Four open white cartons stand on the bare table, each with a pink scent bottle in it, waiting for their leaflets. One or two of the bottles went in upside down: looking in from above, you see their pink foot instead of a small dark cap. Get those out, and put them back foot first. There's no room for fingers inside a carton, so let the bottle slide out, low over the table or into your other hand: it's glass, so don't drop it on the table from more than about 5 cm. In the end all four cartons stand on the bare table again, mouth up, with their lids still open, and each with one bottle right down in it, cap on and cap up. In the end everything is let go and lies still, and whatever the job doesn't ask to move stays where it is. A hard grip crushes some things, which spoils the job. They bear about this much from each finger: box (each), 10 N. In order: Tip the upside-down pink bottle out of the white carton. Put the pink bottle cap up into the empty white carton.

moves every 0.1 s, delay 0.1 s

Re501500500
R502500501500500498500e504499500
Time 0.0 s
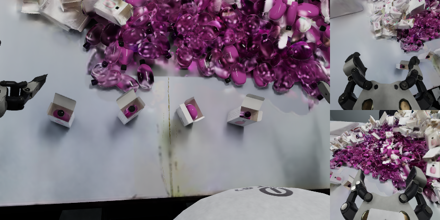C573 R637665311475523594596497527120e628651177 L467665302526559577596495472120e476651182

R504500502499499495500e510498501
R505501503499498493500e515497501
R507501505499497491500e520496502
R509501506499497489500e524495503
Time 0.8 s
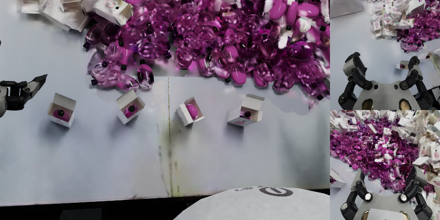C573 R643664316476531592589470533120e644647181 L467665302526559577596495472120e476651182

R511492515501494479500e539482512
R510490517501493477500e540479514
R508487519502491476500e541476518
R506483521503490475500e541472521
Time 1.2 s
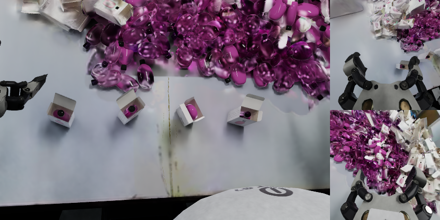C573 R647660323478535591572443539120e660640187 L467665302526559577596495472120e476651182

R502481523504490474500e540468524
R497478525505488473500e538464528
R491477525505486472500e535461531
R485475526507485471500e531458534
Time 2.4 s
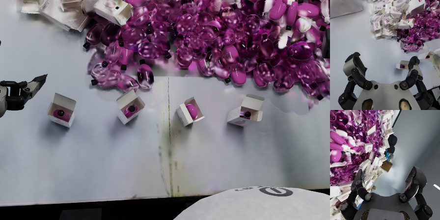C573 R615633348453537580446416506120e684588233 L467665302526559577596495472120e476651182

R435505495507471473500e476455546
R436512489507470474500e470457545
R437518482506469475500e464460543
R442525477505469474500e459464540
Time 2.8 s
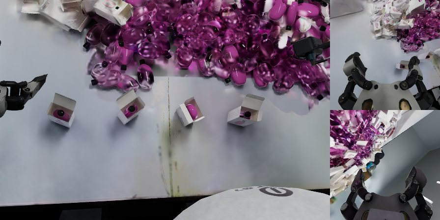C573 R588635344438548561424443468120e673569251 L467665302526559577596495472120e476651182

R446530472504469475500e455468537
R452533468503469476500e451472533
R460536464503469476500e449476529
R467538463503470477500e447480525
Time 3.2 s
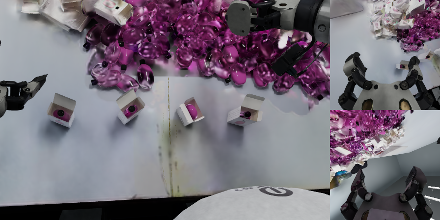C573 R567647331436567536433473430120e654557264 L467665302526559577596495472120e476651182

R474539462502471478500e446484522
R481539462501472478500e446488518
R488537464500473479500e447491514
R493535465500474480500e448494510
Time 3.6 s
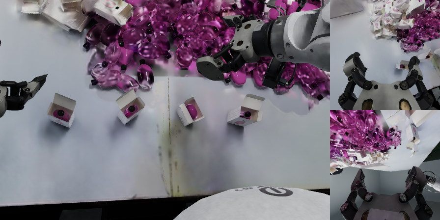C573 R557663315449585514463494407120e632550272 L467665302526559577596495472120e476651182

R498533468501475481500e451497507
R502530470500476482500e454500504
R505527474500478483500e457501502
R507524478501481484500e460503500
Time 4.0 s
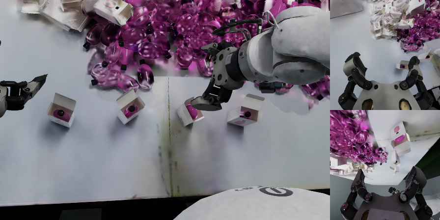C573 R557676302471596501498501400120e613549273 L467665302526559577596495472120e476651182

R508521481500483486500e465504499
R508517483500484488500e469504498
R508514487500486489500e473504497
R507512489500489491500e478504497
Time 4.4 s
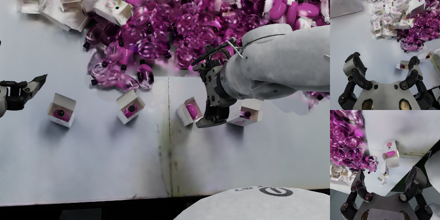C573 R560683294490599498523500403120e599550272 L467665302526559577596495472120e476651182

R506509493500491493500e483504498
R505506495500494495500e488503498
R503503498500497497500e493502499
R502502500e497501500
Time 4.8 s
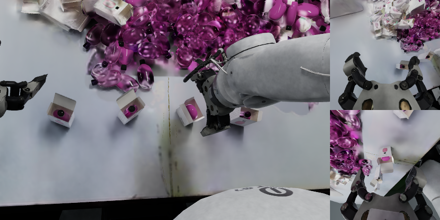C573 R563687291499600497533498406120e593551271 L467665302526559577596495472120e476651182

hold
hold
hold
hold
R498513500500496500460
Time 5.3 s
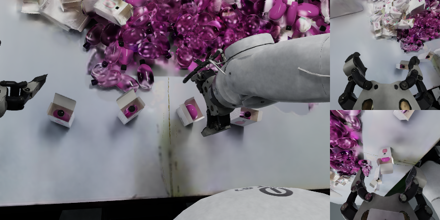C573 R563687291500600497534498406120e592552271 L467665302526559577596495472120e476651182

R497524501500493500460
R498519499500496500464
R499516500500497500483e502515510
R498516501500497500493e503516510
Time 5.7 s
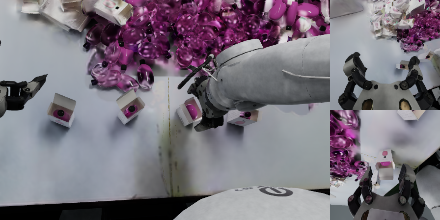C573 R562694291501600498540498409076e590557274 L467665302526559577596495472120e476651182

R497516500
R499513501500498500500
R500508501
R499507500
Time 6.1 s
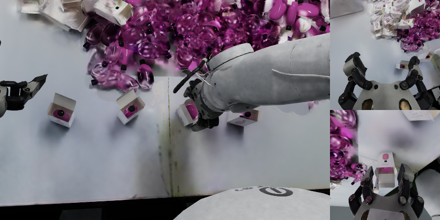C573 R562699292501600497543497410071e590562277 L467665302526559577596495472120e476651182

R499507500
R500508500
R500508501
R499507501
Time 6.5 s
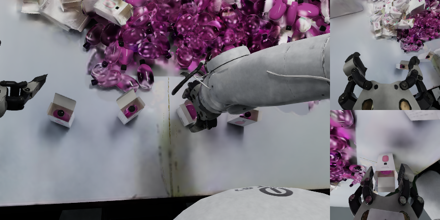C573 R562702292501600497544497410071e589565278 L467665302526559577596495472120e476651182

R499505500
R499503500
hold
hold
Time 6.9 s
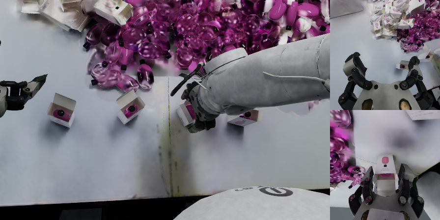C573 R562704291501600497544497410071e589566278 L467665302526559577596495472120e476651182

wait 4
R500500500500500500495
R500500500500500500495
R500500500500500500495
R500500500500500500495
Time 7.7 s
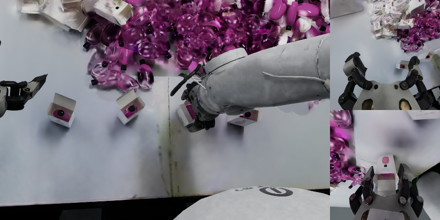C573 R562704292501600498544497410067e588566278 L467665302526559577596495472120e476651182

R500500500500500500495
R500500500500500500495
R500500500500500500495
R500500500500500500495
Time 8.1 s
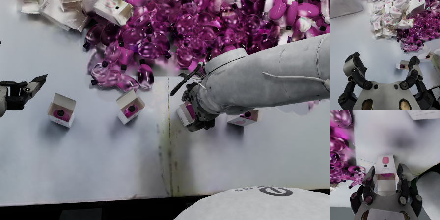C573 R562704292501600498544497410060e588566278 L467665302526559577596495472120e476651182

R500500500500500500495
R500500500500500500495
R500500500500500500495
R500500500500500500495
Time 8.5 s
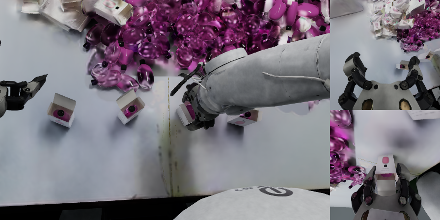C573 R562704292501600498544497410053e588566278 L467665302526559577596495472120e476651182

R500500500500500500495
hold
hold
hold
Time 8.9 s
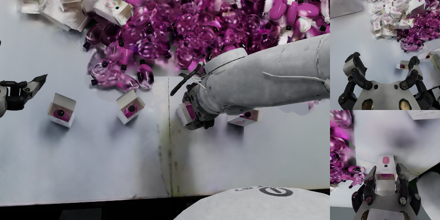C573 R562704292501600498544498410051e589566278 L467665302526559577596495472120e476651182

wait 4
R501496500500503500495
R501493500500505500507
R500492500500511501500
R499493500500516501500
R500495499500518500500
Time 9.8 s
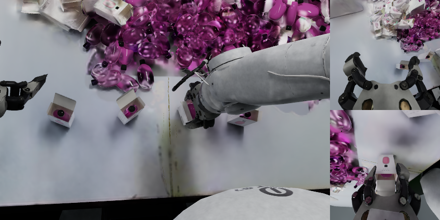C573 R562702292500600498532498405051e590565278 L467665302526559577596495472120e476651182

R499497499500519500500
R499499498500519500500e519505508
R499500498499519500500e523507509
R498500495498520502500
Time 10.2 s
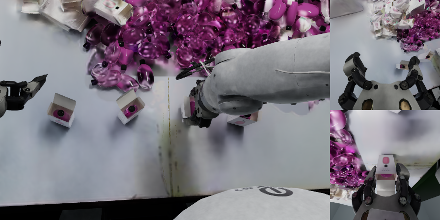C573 R562701292501600499505499400051e595565280 L467665302526559577596495472120e476651182

R498499498500519501500
R499499498500519500500
R498500497499519501500e517508506
R499500497499519501500e518509506
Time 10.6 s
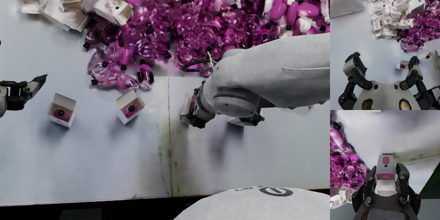C573 R562701292499600499476499403051e600567282 L467665302526559577596495472120e476651182

R498500496499520501500
R498500496499519501500
R498500497499519501500
R498500498499519500500
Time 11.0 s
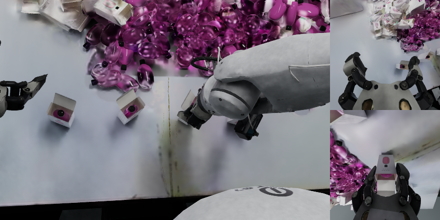C573 R563701292499600499449499414051e605570284 L467665302526559577596495472120e476651182

R498500498499519501500
R497501499500519501500
R498503499500519501500
R497504498499515501500
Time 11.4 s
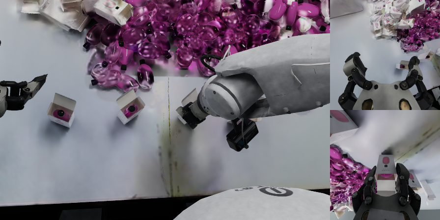C573 R563702291499600500427499432051e609573286 L467665302526559577596495472120e476651182

R498505499499512501500
R498505500500508501500
R499504500500504500500
R498501500
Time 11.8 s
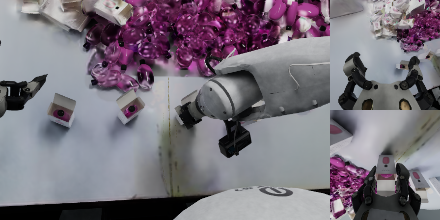C573 R563704291498600499418498443051e611577287 L467665302526559577596495472120e476651182

hold
hold
hold
R499500500500500501514
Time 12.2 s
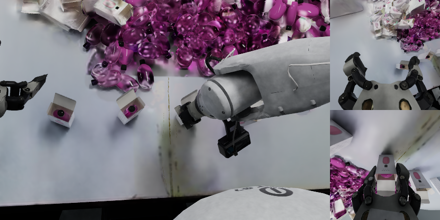C573 R562704291498600499417498444051e611577287 L467665302526559577596495472120e476651182

R499500500500500501513
R500500500500500500508
hold
hold
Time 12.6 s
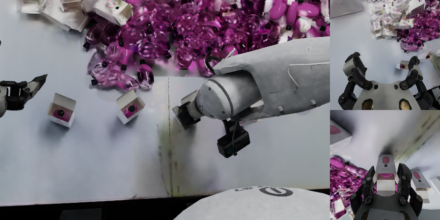C573 R562704291498600499417498444063e611578287 L467665302526559577596495472120e476651182

hold
R500501500507500504500
R500501501514500508500
R501502496515500509500
R501503496515500510500
R502503495514499509500e509511501
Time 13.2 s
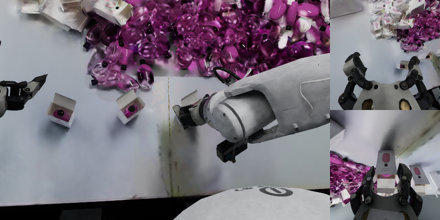C573 R561704293485597520417499444063e617580288 L467665302526559577596495472120e476651182

R504504495514500509500e502512501
R503504496515499509500
R504505494515500508500
R504505495515500508500e497526502
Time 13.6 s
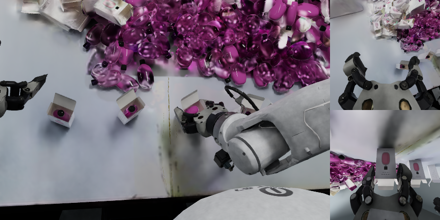C573 R560704294471586542418500443063e620587288 L467665302526559577596495472120e476651182

R503505494514500509500e490525501
R503504495508499504500
R503505495
hold
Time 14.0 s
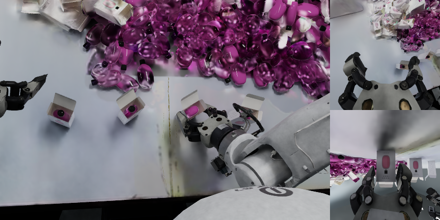C573 R561705293462575554418500443063e618595289 L467665302526559577596495472120e476651182

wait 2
R501501500500500500495
R501501500500500500495
R500500500500500500495
R500500500500500500495
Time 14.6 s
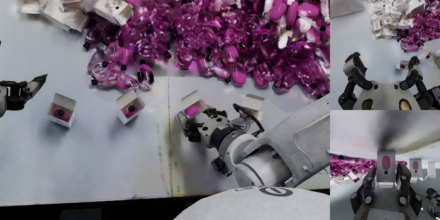C573 R561705293463575554418501443058e618595289 L467665302526559577596495472120e476651182

R500500500500500500495
R500500501500500500495
R500500501500500500495
R500500500500500500495
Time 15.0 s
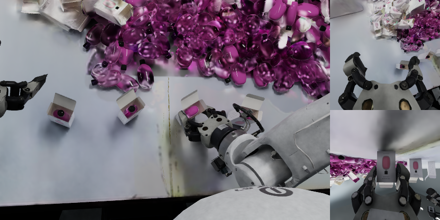C573 R561705293463575554418501443052e618595289 L467665302526559577596495472120e476651182

hold
hold
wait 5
R501493499499505505507
R502486497497509509500
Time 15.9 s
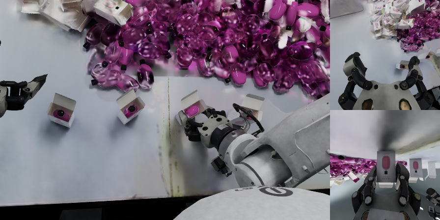C573 R561705293462575555417499444051e619595289 L467665302526559577596495472120e476651182

R504483494496511511500e512492499
R505482494496511512500e508491499
R507484493496511513500
R509485492495512513500
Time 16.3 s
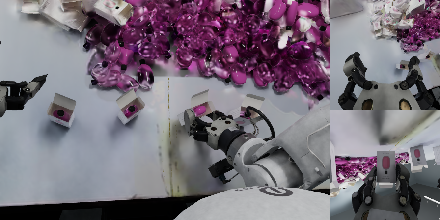C573 R563698291459571556411482457051e624593288 L467665302526559577596495472120e476651182

R510486490495512514500e516497496
R510486490495512515500e514497496
R513488490494512514500
R513488490494512514500
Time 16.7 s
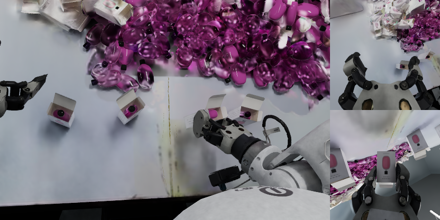C573 R567692287454567558411460476051e632593287 L467665302526559577596495472120e476651182

R514489489493512514500
R515491489493511515500e521498491
R517493490493511515500e521496490
R519494492492511514500
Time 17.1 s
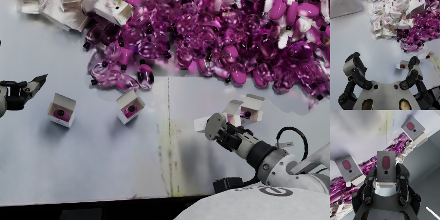C573 R572688283449562560420440495051e643593283 L467665302526559577596495472120e476651182

R521496494491511514500
R521497496492511514500
R523498497491511513500
R524499497490511513500
